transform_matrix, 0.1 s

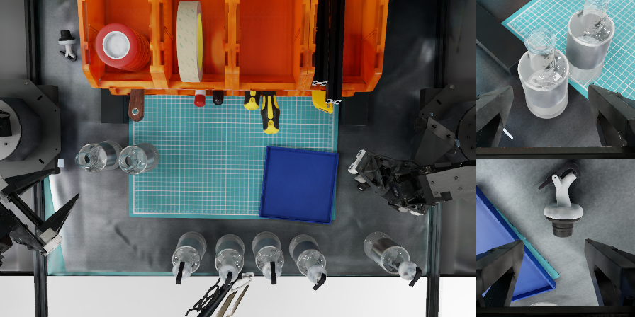R -99 -267 72, -10 10 -99, -54 -84 -3, 46. L -99 316 161, 58 -61 -54, -72 -69 0, 56. Camera -1 4 866, -7 0 -100, 1 -100 0
right matrix: 0.834 -0.543 -0.102 -0.099 -0.534 -0.839 0.100 -0.267 -0.140 -0.029 -0.990 0.072; gripper: 0.046
left matrix: 0.370 -0.724 0.583 -0.099 -0.389 -0.690 -0.610 0.316 0.844 -0.002 -0.537 0.161; gripper: 0.056

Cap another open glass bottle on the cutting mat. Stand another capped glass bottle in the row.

right matrix: 0.830 -0.549 -0.095 -0.102 -0.544 -0.836 0.076 -0.269 -0.121 -0.012 -0.993 0.061; gripper: 0.047
left matrix: 0.359 -0.718 0.596 -0.088 -0.385 -0.696 -0.606 0.311 0.850 -0.011 -0.526 0.155
